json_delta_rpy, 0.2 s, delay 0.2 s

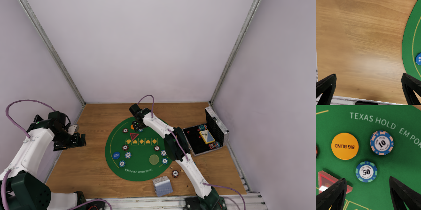R 456 47 54, 34 14 -93, 40 -92 1, 57. L 267 384 159, 16 3 -99, 17 -98 0, 88. Camera -64 -50 817, 69 -3 -72, -3 -100 1

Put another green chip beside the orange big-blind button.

{"right": {"position": {"x": -20.5, "y": -20.5, "z": 2.2}, "rotation": {"roll": -0.4, "pitch": 1.7, "yaw": 0.0}, "grip": 0.65}}
